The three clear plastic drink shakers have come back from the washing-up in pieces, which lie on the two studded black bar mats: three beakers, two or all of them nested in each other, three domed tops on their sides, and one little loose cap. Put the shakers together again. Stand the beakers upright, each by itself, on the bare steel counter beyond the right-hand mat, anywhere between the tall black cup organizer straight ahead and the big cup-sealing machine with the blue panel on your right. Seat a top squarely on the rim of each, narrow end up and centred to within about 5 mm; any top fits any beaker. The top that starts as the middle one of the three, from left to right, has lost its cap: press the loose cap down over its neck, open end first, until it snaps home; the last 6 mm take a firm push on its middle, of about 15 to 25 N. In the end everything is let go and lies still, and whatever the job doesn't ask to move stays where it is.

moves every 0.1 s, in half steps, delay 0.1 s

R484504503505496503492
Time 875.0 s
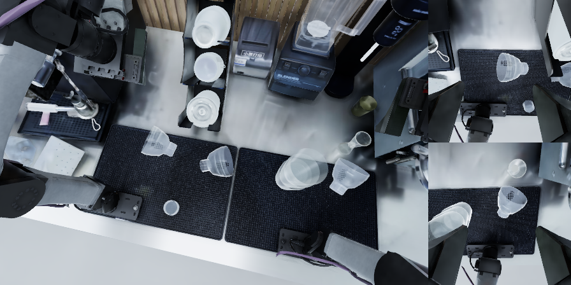C572 R596610293510589545597500477087 L448612328510589544598499479087

R469508508509492506492
R446518494510486508474
R423518481512480510479
R414518473514480512487
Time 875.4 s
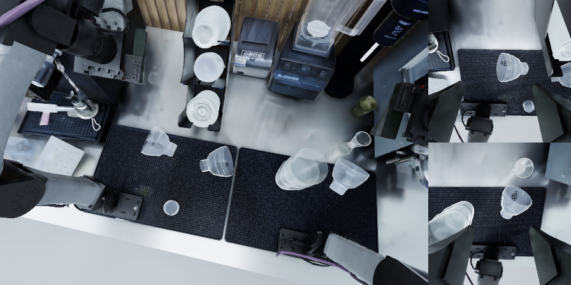C572 R592614293506589545598503482066 L448612328510589544598499479087

R417518468512480510484
R423522467510480510485
R431522470508480509491
R442518474506484509500
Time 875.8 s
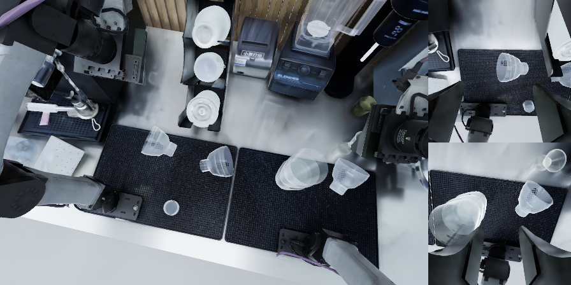C572 R580619287497588548600507494044 L448612328510589544598499479087

R458508483505490507500
R465508488505492507500
R468510490503492506500
R469510487503492506500
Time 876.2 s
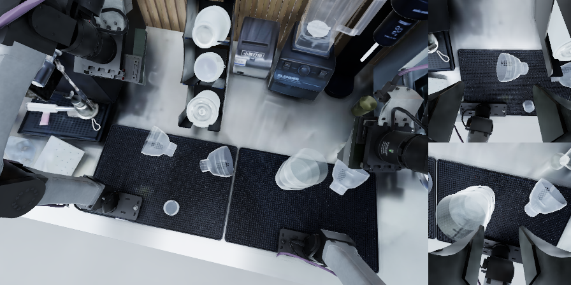C572 R574622284492587548600509501044 L448612328510589544598499479087

R472508489503494506500
R476506490503496506500
R476504490503496506500
R478504490503496506500
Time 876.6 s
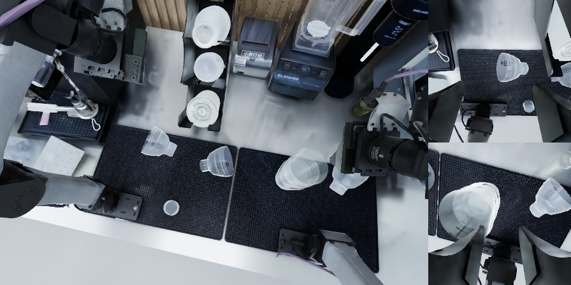C572 R571625283489588547599510505044 L448612328510589544598499479087

R478504490503496506500
R480502491503496506500
R485500495503498506500
R487496496505500505500
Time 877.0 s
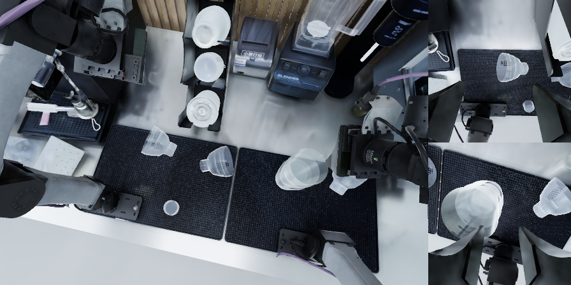C572 R569626282487588546599511507044 L448612328510589544598499479087

R489496496
R489494496
R489494496
R491496496
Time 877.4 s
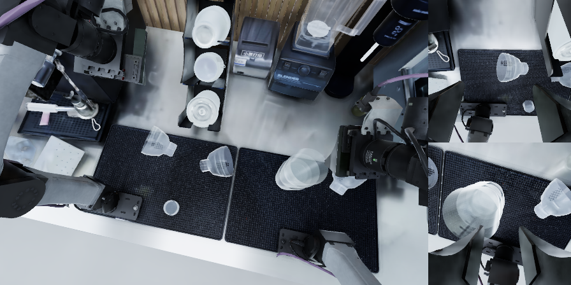C572 R568626282487587548599511507044 L448612328510589544598499479087

R495498497
hold
hold
hold
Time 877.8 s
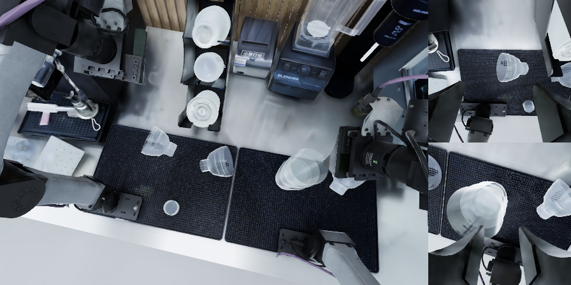C572 R567626281486586549599513507044 L448612328510589544598499479087

hold
R502504510502500500500
R502504520506502499500
R500520522506502499500
R498534523
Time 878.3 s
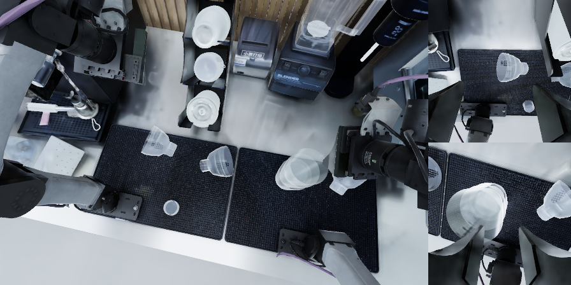C572 R567626282485586549599513507044 L448612328510589544598499479087

R497546517
R496548513504500497500
R497542509503500495500
R501536506501502496500
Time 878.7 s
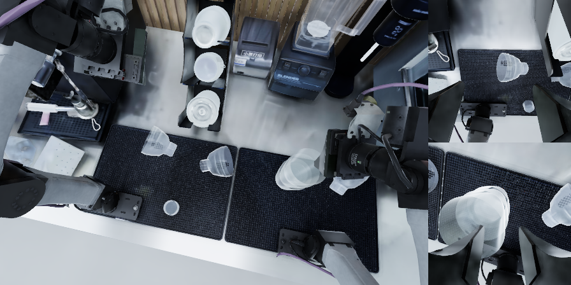C572 R565635283484586548599514508044 L448612328510589544598499479087

R503526504
R504520501501502496500
R507510503
R509502504
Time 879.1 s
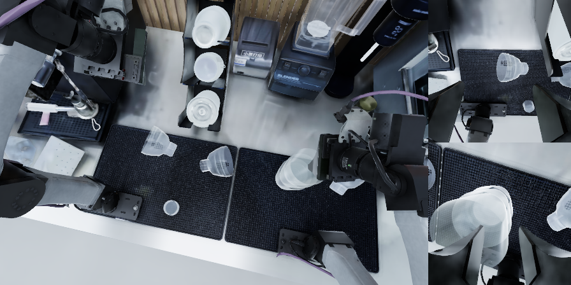C572 R564640282483587547599515508044 L448612328510589544598499479087

R509498504
R509500503
R509500503501502496460
R509500503501502496460
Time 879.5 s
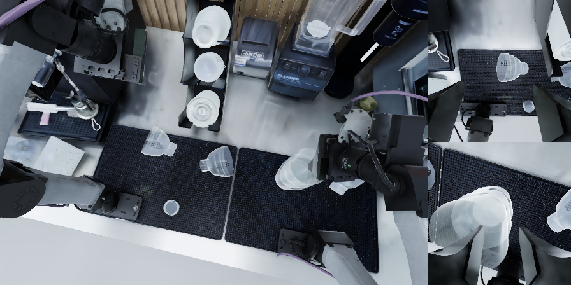C572 R564640283483586547599515508026 L448612328510589544598499479087

R508500501501502496475
R504500501500502498494
R504498501500500498494
R504498501500500498494
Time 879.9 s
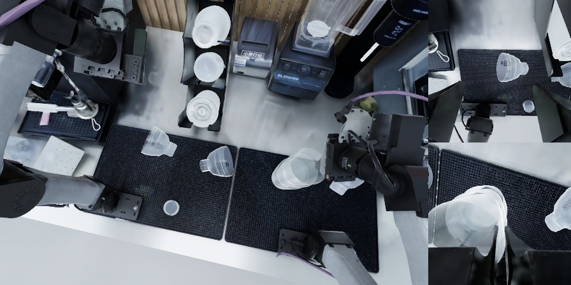C572 R565640283484587547599514508008 L448612328510589544598499479087

R504488499
R504478497
R504460497
R504442497
R502432498
R501436496494500499494
R501448492492500499494
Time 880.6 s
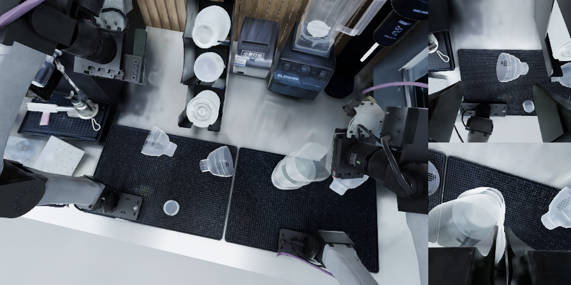C572 R565632284485585550599513508008 L448612328510589544598499479087

R500456490492500499494
R500474488492500499494
R500486488492500499494
R500496490492500499494
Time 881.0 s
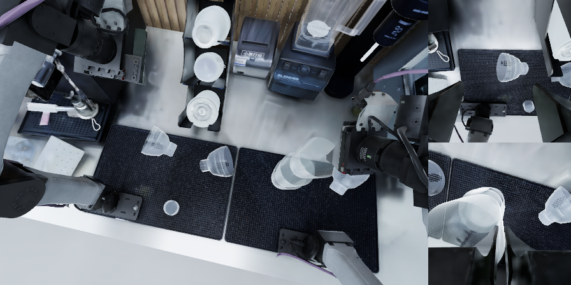C572 R565625284485585550599512508008 L448612328510589544598499479087

R499496492494500501494
R499494494
R499494496
R500494498
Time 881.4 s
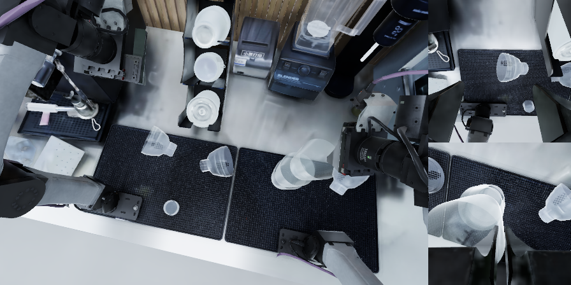C572 R565625283485586549599512507008 L448612328510589544598499479087

R500496498
hold
hold
hold
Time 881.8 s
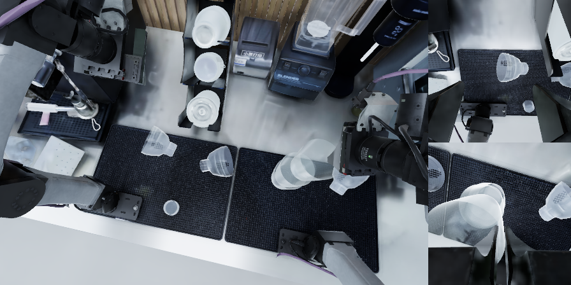C572 R565625283485587548599513507008 L448612328510589544598499479087

hold
hold
R503496518500514500494
R506494533500530500494
R494486558502538500494
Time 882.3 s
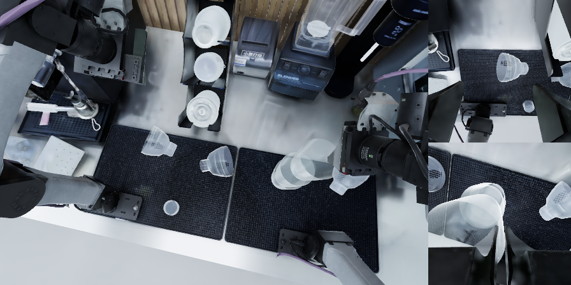C572 R565624284486587548599513505008 L448612328510589544598499479087

R483478574506538499494
R479472583512536500494
R476480592514536499494
R474492592514534499494
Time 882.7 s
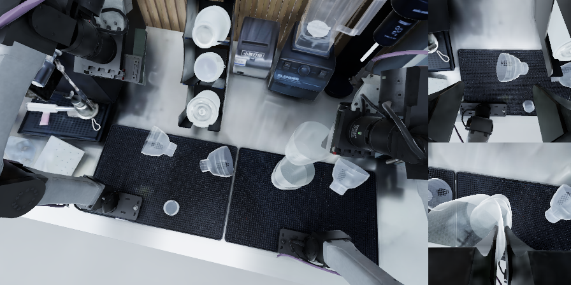C572 R562622292493588548599513491008 L448612328510589544598499479087

R469500597514532499494
R469516595512532500494
R470528593512532498494
R473536588510530498494
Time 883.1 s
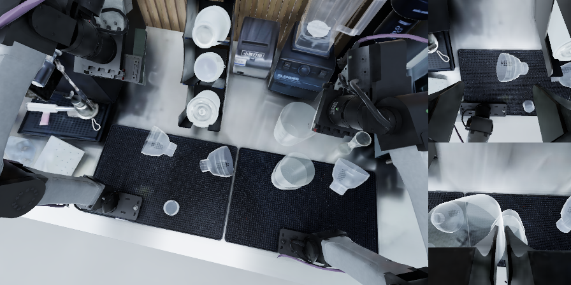C572 R556624304499587548597512480008 L448612328510589544598499479087

R475544584510530498494
R476550580511530496494
R477552575511528496494
R476562569509528496494
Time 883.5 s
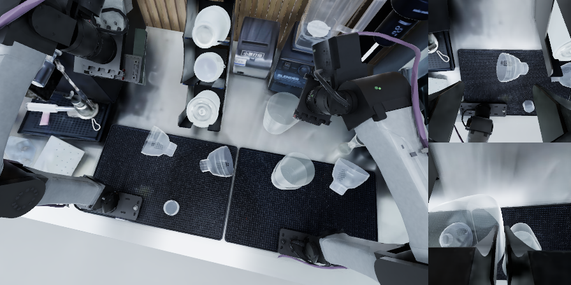C572 R552632314506588547594511469008 L448612328510589544598499479087

R477572565508530497494
R478578559507528495494
R476586545503524493494
R477584533501520494494
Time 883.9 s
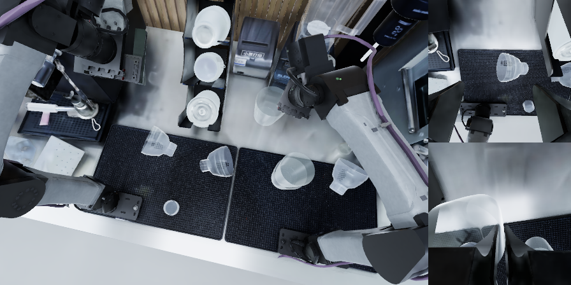C572 R547642323512587547591510459008 L448612328510589544598499479087

R482578524501516492494
R487568519501514492494
R495550515503510493494
R498544513503508493494
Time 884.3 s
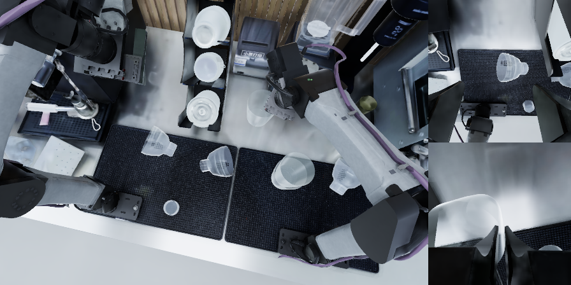C572 R543652326515588545588508454008 L448612328510589544598499479087

R499542508503508493494
R499544506501508494494
R498548502499506494494
R498546502499506494494
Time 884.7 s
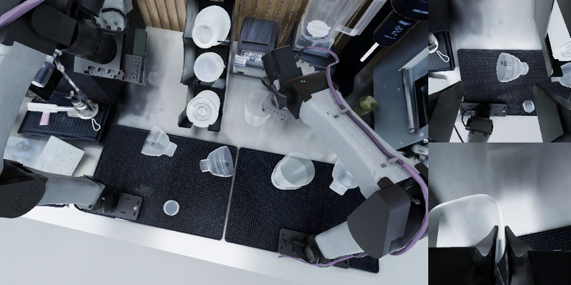C572 R542655327516588545587508452008 L448612328510589544598499479087

R500542502501506494494
R498542502501506492494
R500540502501506492494
R502536500499506492494
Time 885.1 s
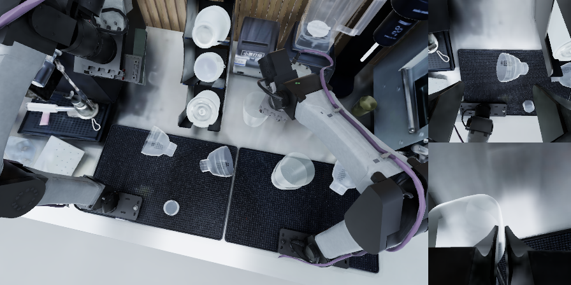C572 R541658328517588545587508451008 L448612328510589544598499479087

R506530499499506494494
R508526497501504494494
R508524497501504494494
R508524497499504494494
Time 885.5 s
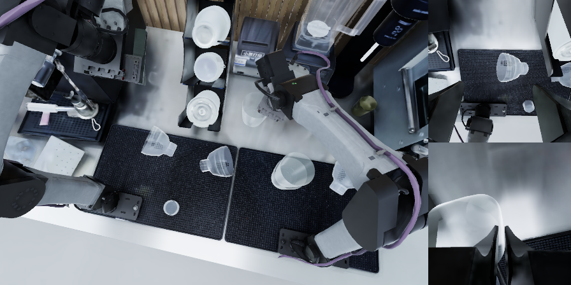C572 R541659328517588544587508451008 L448612328510589544598499479087

R508522497501504494494
R506518497499502494494
R504514497
R502506502
